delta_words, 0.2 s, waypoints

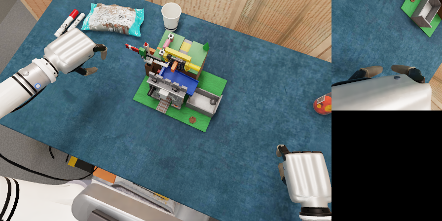R 298 581 47, -5 93 37, -13 -38 92, 17, tips -4 77 124, -2 119 130, -9 86 77, -27 86 72, -46 90 69. L -189 555 314, 33 93 14, 60 -32 73, 29, tips -1 70 134, 0 123 142, 10 86 85, 28 87 81, 46 93 78. Camera 767, 0 95 30, 100 0 0

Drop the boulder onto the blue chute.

R tipaway 0 open 7t500501500i500499500m500500500 L left 56 down 13 near 28 tipaway 4 cw 2 tipleft 2 open 8t500501500i500499500l500500500
